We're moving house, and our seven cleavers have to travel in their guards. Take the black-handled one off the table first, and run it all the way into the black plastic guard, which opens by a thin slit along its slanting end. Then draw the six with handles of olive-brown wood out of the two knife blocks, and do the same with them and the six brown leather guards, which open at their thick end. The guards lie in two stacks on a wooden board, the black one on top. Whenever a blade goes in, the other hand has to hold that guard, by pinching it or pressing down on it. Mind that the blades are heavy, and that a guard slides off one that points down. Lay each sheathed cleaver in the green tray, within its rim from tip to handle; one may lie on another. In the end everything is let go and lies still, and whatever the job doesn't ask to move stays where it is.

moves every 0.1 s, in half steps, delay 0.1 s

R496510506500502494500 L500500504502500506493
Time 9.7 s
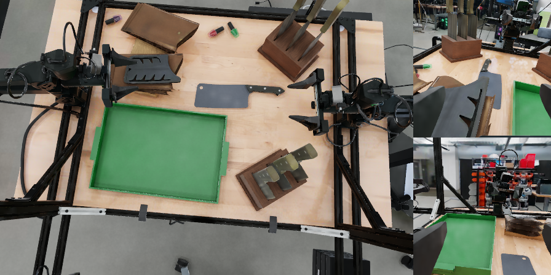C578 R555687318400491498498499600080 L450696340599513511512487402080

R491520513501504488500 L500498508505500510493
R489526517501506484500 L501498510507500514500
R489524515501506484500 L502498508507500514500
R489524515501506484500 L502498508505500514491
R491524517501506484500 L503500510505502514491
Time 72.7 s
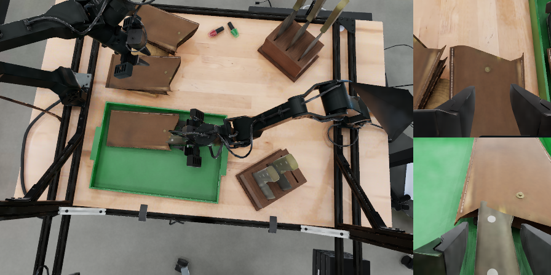C578 R474732299416554503504501600043 L456701354556582494490500401028

R504508500
R504510500
R506488502
R508466501
R516448501502498496500
R524440499504496496500
R530454498514488493500
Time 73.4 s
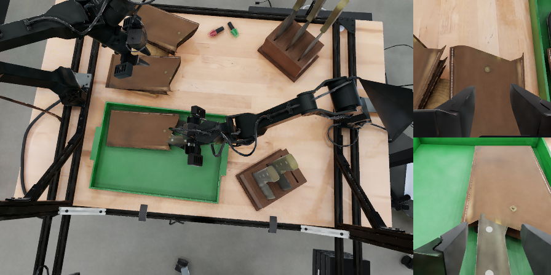C578 R476723299416555503504500600043 L456701354556582494490500401028

R530474496523478489500
R532486498529474486500
R532484498531472488500
R532486500531472490500
R532486502531472488500
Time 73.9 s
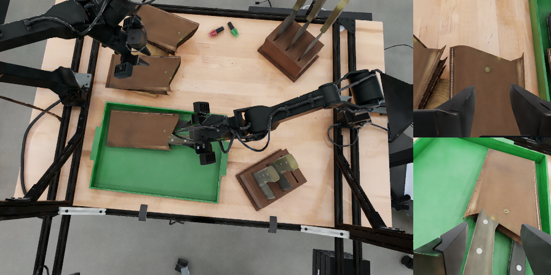C578 R483714299420560499484480597043 L456701354556582494490500401028

R532484504529472488500
R532482506529472490500
R534482506529470490500
R535482508529470490500
R537482508529470490500
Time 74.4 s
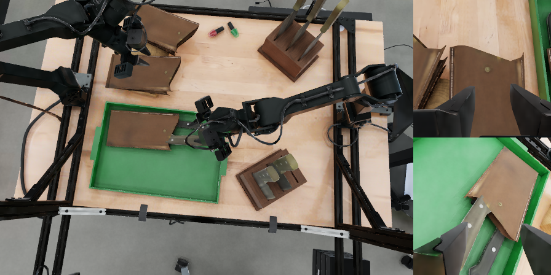C578 R490708300425567496459459581043 L456701354556582494490500401028

R537480508530470492500
R537482508530470492500
R537482510528470492500
R539482510528470492500
R539480508528468492500
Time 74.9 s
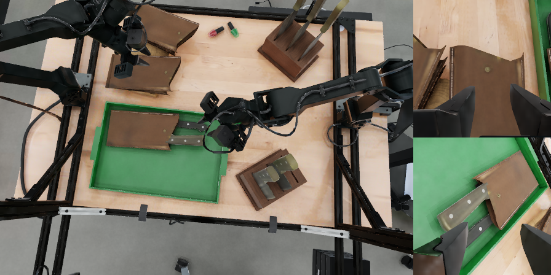C578 R498701302430572495438444556043 L456701354556582494490500401028

R539478508528468494500
R541482507528468494500
R543482507528468494500
R543482507528468492500
R542480503526468494500
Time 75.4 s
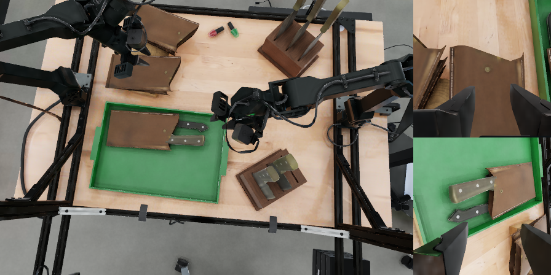C578 R508694304435576493425437522043 L456701354556582494490500401028

R540480503526468494500
R540482503526466494500
R542482503526466494500
R542482501524466497500
R542482501524466497500
